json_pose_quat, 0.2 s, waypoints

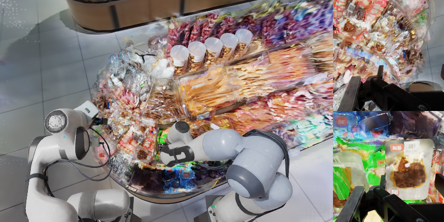R 319 13 979, 2 20 -98, -12 97 20, 76. L 353 361 1298, 49 1 -87, 0 100 1, 88. Camera -111 35 2120, 53 -2 -85, -2 -100 1
{"right": {"position": [0.319, 0.013, 0.979], "rotation": [0.018, -0.058, 0.993, 0.099], "gripper": 0.076}, "left": {"position": [0.353, 0.361, 1.298], "rotation": [0.251, 0.000, 0.968, 0.004], "gripper": 0.088}}

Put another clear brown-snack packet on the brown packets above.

{"right": {"position": [0.322, 0.018, 0.979], "rotation": [0.016, -0.058, 0.993, 0.102]}}
